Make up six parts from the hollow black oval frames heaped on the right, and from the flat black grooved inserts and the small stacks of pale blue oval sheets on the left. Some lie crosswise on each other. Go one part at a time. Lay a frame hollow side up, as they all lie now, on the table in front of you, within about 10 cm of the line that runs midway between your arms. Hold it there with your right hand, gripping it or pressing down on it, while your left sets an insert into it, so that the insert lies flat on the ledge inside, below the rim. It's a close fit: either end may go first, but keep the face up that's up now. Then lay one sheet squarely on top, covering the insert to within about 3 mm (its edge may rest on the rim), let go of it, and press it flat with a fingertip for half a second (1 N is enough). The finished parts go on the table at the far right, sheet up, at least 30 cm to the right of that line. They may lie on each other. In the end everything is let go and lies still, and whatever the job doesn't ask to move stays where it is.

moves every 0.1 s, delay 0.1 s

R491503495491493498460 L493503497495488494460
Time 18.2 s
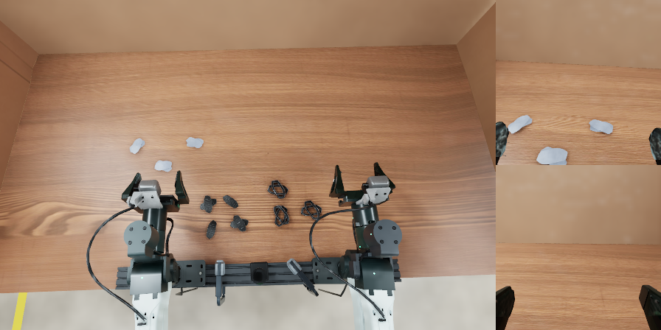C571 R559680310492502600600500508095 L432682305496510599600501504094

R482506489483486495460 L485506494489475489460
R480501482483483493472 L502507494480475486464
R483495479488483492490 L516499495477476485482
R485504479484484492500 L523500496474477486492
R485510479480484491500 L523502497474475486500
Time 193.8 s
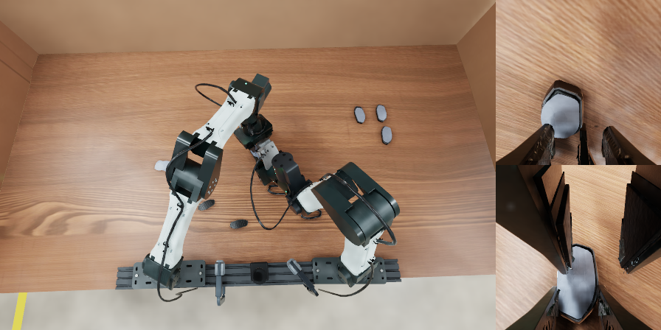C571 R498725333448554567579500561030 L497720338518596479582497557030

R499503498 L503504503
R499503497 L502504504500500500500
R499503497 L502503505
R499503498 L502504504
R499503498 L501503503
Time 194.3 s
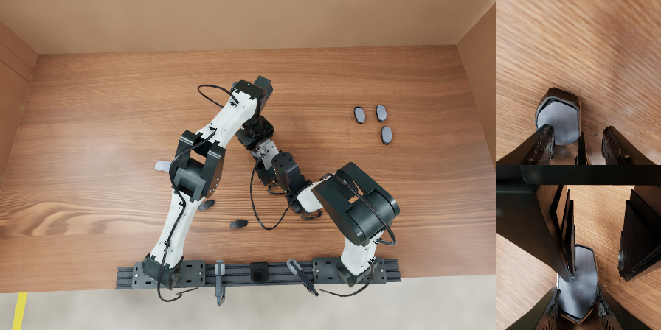C571 R498725333448554567579500561030 L498722338517596478583499556030

R499503498 L501503503
R499503498 L501503503
R499503498 L501503503
R499503498 L501503503
R500503498 L501503503
R499503498 L501503503
R499503498 L501503502
R499503498 L501502502
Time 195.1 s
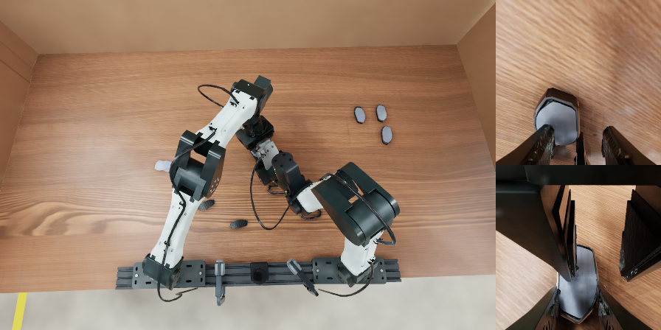C571 R498725333448554567579500561030 L498722338517596478583498556030

R499503498 L500503502
R499503498 L500503502
R499502498 L500502502
R499498498500499501500 L501488502503500499500
R499493498 L501473502505500498500
R499493498 L500468504506501497500
R499493498 L499463505508502496500
R499492498 L488449509511504495500
R499492498 L476437511513506494500
R499492498 L454454496510514497506
R499492498 L435479478506521500506
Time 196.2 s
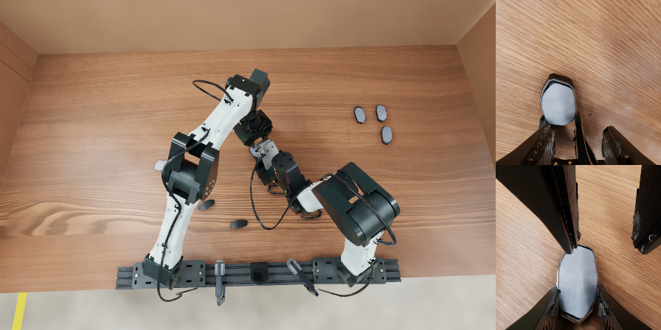C571 R498725333448554567579500561030 L495714340520596483585491552031

R498481500504499504500 L434491464502537503500
R497469503508499506500 L441490462502550504500
R502459504508499505500 L450482463503558503500
R507452505507500505500 L452477461503562503500
R528459507506503504500 L456478458502562504500
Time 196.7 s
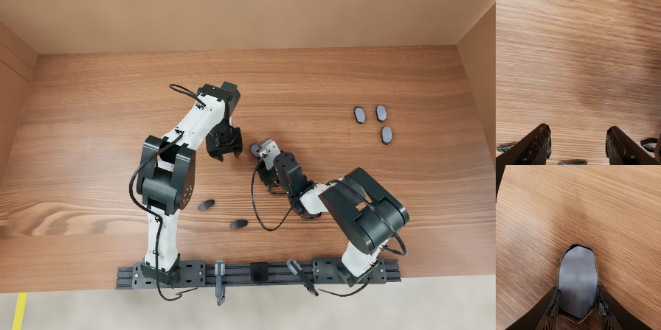C571 R499721332448554567579500561030 L473714326507596472600495508035

R549469510505507503500 L459481455501562505500
R562483510503509501500 L468489449499561506500
R563487509504508500500 L477496446497561506500
R562489510504507500500 L484504453498553506500
R562491510504507500500 L486509461499545505500
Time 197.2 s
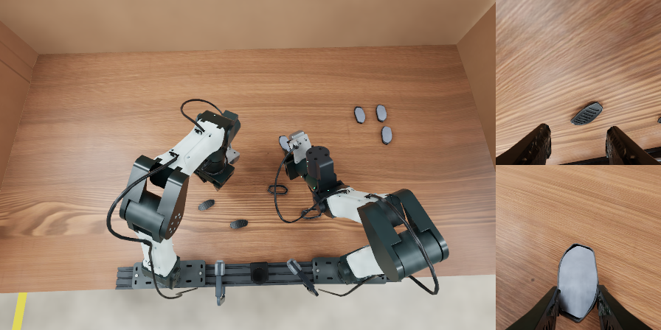C571 R523715335460554574588501547030 L463714306480593470578497438035

R562489511505507500500 L488507475500532503500
R562487512506507500500 L490503483501523502500
R562486513507507500500 L493497494503513501500
R563486514507507499500 L494493498504508500500
R562488514507507499500 L496491501504504500500
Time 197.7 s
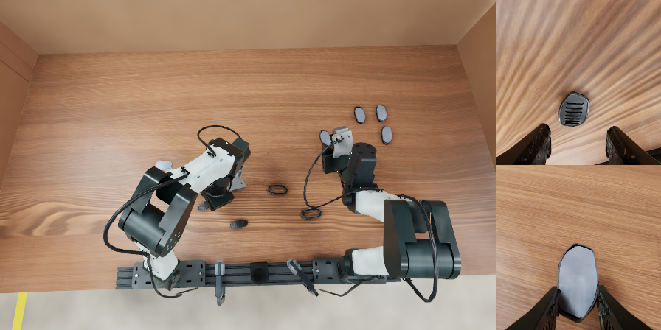C571 R554716339476555580596501528030 L461719297468591476552496415035

R563489517507506498500 L496490501504503500500
R556495518506504498500 L497497501504502499500
R549500517506502498500 L498504501504502499500
R533505515506499499500 L498503500503502500500
R523506514506498498500 L497500498
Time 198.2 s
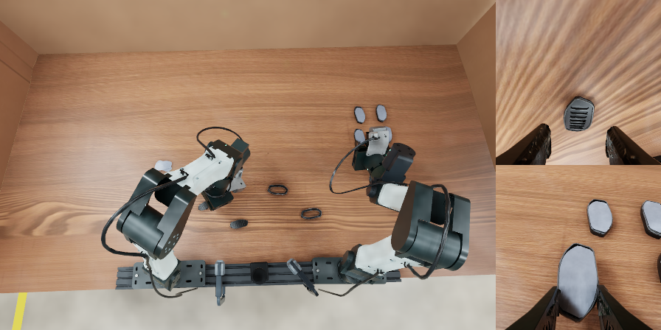C571 R579720342488555583599502513030 L461720298468592479550498414035

R511503513505496499500 L497498498
R506499512505496499500 L497498498
R503495512505496498500 L497498498
R503496511504497499500 L497498498
R503497510503498499500 L499497500
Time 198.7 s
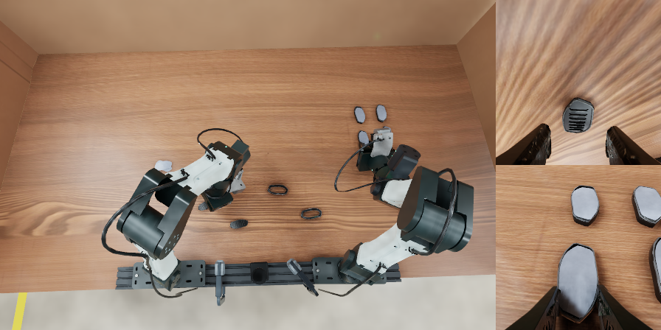C571 R583725343487555582599503514030 L460721297467592479550498413035

R503499508503498499500 L500497501
R503499507502498499500 L500497501
R503499506
R503499506
R503499506
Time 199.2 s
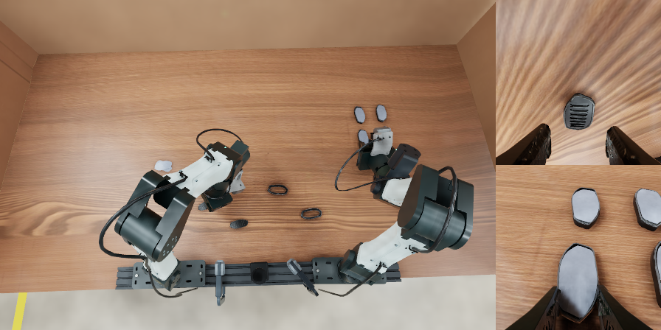C571 R583725344486555583599503515030 L460720297467592481549499413035

R503499506
R502499504
R502499502
R501499502
R502499502
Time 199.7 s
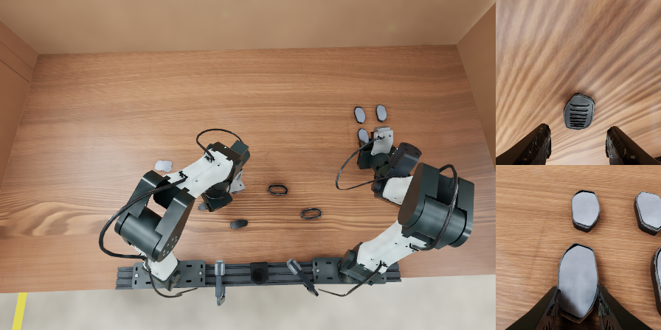C571 R583725345485554583599502516030 L460720297467592480549499413035

R501499501
hold
hold
R501494501502501499521
R501488501503501498521
